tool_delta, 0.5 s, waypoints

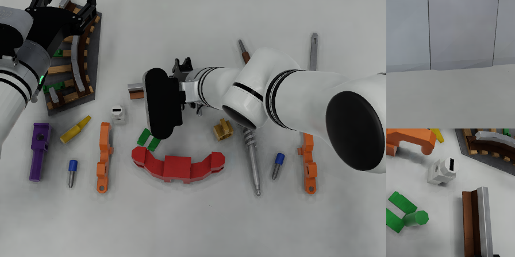R -32 731 368, -32 83 46, -11 -51 85, 13. L -196 582 439, 19 34 92, 98 0 -21, 63. Camera 790, 0 93 35, 100 0 0

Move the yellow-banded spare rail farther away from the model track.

R492518432492504531487 L500500500500500500500
